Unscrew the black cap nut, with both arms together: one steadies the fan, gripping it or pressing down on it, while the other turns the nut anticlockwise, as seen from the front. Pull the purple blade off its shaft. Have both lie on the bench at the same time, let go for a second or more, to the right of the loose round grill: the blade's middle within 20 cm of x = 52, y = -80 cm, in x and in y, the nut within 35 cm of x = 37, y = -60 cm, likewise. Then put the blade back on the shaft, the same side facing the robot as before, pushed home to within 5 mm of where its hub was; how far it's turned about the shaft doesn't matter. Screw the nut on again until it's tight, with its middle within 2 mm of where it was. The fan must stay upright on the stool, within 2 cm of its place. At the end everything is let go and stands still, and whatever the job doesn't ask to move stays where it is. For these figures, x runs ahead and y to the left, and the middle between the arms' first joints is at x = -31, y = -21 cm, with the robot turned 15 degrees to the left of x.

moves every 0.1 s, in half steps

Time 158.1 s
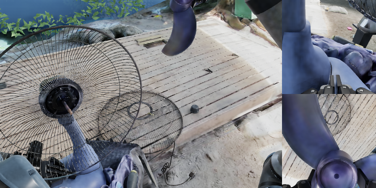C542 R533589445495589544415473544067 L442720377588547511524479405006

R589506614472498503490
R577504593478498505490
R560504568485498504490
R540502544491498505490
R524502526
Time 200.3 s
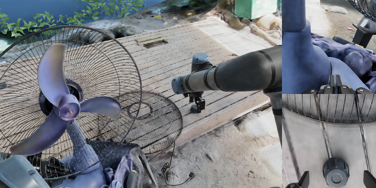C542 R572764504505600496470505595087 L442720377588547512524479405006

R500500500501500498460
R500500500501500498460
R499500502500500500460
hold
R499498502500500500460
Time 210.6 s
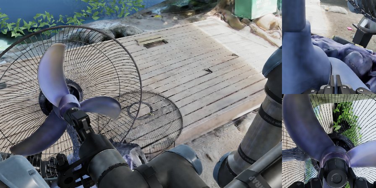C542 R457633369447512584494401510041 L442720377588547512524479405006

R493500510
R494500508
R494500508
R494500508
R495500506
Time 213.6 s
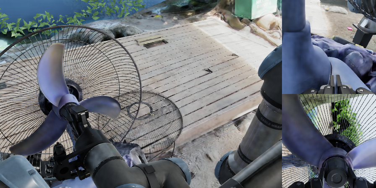C542 R454633373447512584504401516041 L442720377588547512524479405006

R499500502467508555490
R499500502464508556490
R499500502463508558490
R500500500463508558490
R500500500463508558490
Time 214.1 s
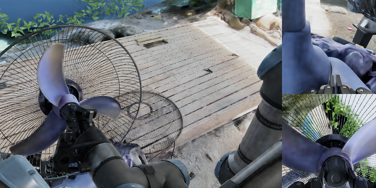C542 R454634373446511584535413534041 L442720377588547512524479405006

R500500500463508558490
R500500500463508558490
R500500500463508558490
R500500500462508560490
R500500500462508560490
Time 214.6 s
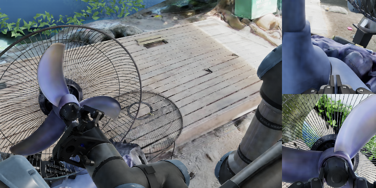C542 R454634373446511584560435547041 L442720377588547512524479405006

R500500500462508560490
R500500500463508558490
R500500500461508557490
R500500500461508557490
R500500500467508551490
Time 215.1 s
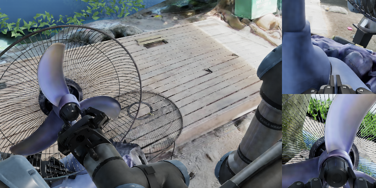C542 R454634373447511584576463553041 L442720377588547512524479405006

R500500500472506544490
R500500500477504536490
R500500500481504529490
R500500500484504526490
R500500500486504522490
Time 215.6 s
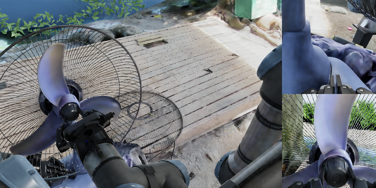C542 R454634373447511584583488554041 L442720377588547512524479405006

R500500500487504520490
R501500498487502520490
R501500498487502520490
R501500498487502520490
R500500500486502522490
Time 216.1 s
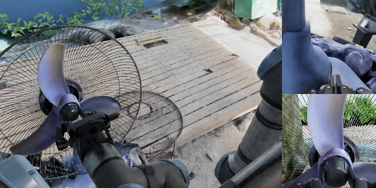C542 R454634373447511584584501554041 L442720377588547512524479405006

R498500499486502522490
R500500500500500500490
R500500500500500500490
R503500499
R503500497
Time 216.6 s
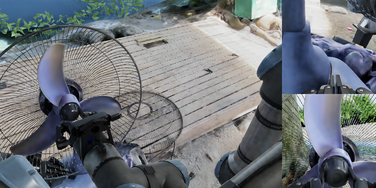C542 R454634373447511584585505553041 L442720377588547512524479405006

R502498496
R502498495
R501496494
R498494495
R495494496
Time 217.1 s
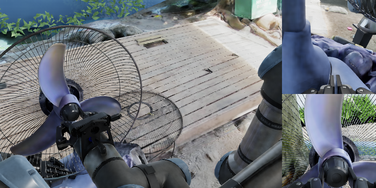C542 R455634373447511584585504553041 L442720377588547512524479405006

R495494498
R494494499
R495494502
R497494503
R501494503
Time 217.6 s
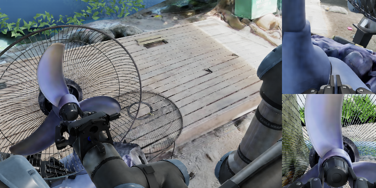C542 R454633373447511584585504553041 L442720377588547512524479405006

R502496501
R502496501
hold
hold
R502496501499500502540 L501502498
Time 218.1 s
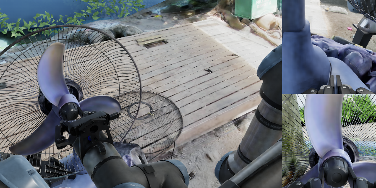C542 R454633373447512584585504553041 L442720377588547512524479405006

R502496501500500500540 L501500498
R502496501500500500540 L500496500
R501496498500500500540 L498492499
R504496495500500500540 L494486499
R504496491500500500525 L489480500
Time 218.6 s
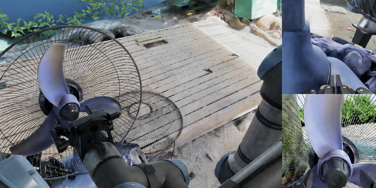C542 R454633373447512584585504553079 L442720377588547511523478405006

R509496484497500501510 L480474500
R512496479496500498506 L472470499
R511496481 L474474499
R511496481495500498500 L470472498
R511494481495500498500 L469470497
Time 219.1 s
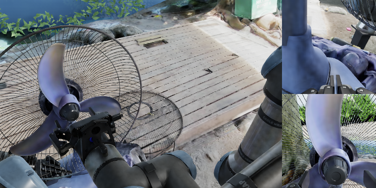C542 R456633371447513584585504553087 L439716376588547511523478405006

R512494479493500497500 L464468497
R511494481493500497500 L467470496
R511490481493500497500 L467470496
R511488481491500496500 L465468495
R511486481491500496500 L464468497
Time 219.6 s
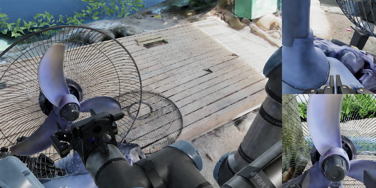C542 R457631368447517583585504553087 L434712376588547511523478405006

R510484483492500494500 L464468497
R510484483492500494500 L466470498
R514474478490498493500 L458462497502500501540
R517466471486498492500 L450456495502500501540
R516468474486498492500 L456460496502500501540
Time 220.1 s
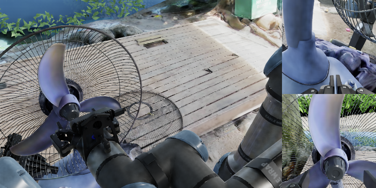C542 R459628365448523582585504553087 L428708375588547511523479405012

R514472478488500492500 L465468495500500500540
R509480484491500496500 L475476498500500500540
R508486488495500498500 L483484499500500500540
R504488491 L487488499500500500540
R503490493496500498500 L489492500500500500540
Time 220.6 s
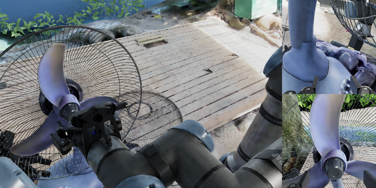C542 R461625363448528581585504553087 L425704375588547511523479405061

R503492493 L491492500500500500533
R503492493 L491494500500500500520
R503492493496500498500 L493494501500500500506
R502492495 L494494499
R502492495 L494494499
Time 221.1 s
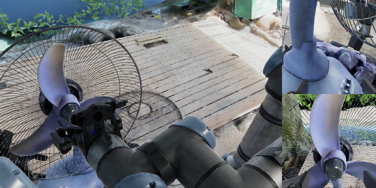C542 R461624363449529581585504553087 L424704374588547511523479405087

R502494495496500498500 L494494499
R502494495 L492492499
R503494493 L491492500
R502494495496500498500 L493494501
R501494494 L493494501
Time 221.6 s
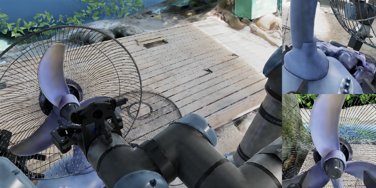C542 R462623362449531580585504552087 L423703374588547511523479405087

R500496496 L496496500
R500498496 L497496501
hold
hold
hold
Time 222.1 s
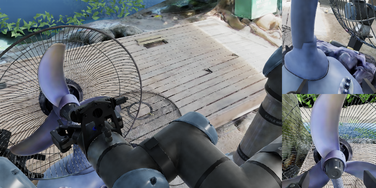C542 R462623362449532580585504552087 L422703374588547511523479405087

hold
hold
hold
hold
hold
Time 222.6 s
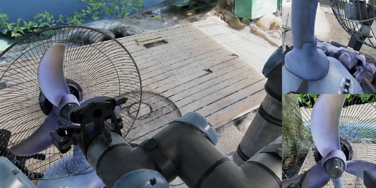C542 R462623361449532580585504552087 L422703374588547511523479405087

hold
hold
hold
hold
hold
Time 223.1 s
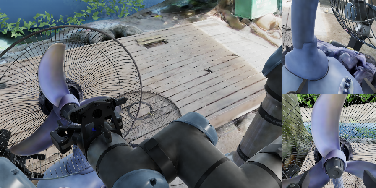C542 R462623361449532580585504552087 L422703374588547511523479405087

done
